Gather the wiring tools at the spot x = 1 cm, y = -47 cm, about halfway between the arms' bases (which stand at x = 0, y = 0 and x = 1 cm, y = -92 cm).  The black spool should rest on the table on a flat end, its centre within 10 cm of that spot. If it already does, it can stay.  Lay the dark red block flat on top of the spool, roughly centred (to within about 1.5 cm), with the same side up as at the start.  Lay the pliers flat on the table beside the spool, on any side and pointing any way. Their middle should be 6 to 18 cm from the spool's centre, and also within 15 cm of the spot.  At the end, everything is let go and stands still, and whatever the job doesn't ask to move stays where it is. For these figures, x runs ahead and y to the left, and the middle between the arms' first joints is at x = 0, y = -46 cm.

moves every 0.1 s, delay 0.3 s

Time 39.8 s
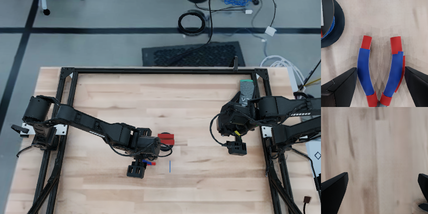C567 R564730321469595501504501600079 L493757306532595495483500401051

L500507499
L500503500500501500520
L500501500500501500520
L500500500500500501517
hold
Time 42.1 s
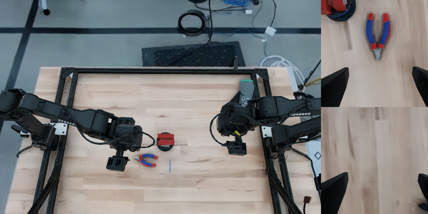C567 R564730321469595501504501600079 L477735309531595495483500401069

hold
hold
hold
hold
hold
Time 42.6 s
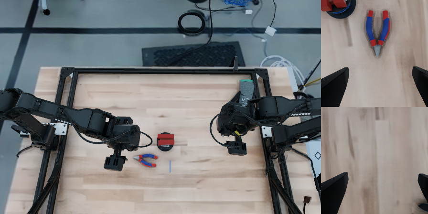C567 R564730321469595501504501600079 L476735309531595495483500401069

hold
hold
hold
hold
hold
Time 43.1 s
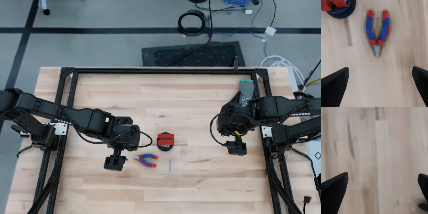C567 R564730321469595501504501600079 L476735309531595495483500401069

hold
hold
hold
hold
hold
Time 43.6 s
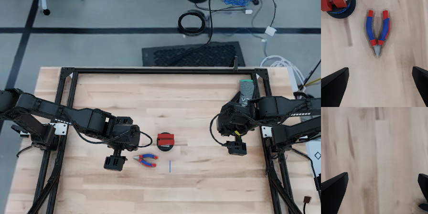C567 R564730321469595501504501600079 L476735309531595495483500401069

done
